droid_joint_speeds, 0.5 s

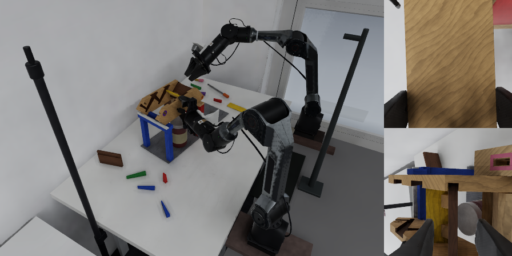R joints 13 109 -100 47 54 12, 456 -55 258, 39 69 -60, -10 -62 -78, 33. L joints -24 98 -39 10 -55 82, 412 83 206, 86 -52 0, 0 0 -100, 67. Camera -27 787 775, 38 -68 -63, -87 -49 0

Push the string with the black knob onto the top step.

[0.00, 0.00, 0.00, -0.01, 0.00, 0.00, 0.63, 0.00, 0.02, -0.01, 0.00, -0.01, 0.02, 0.00]
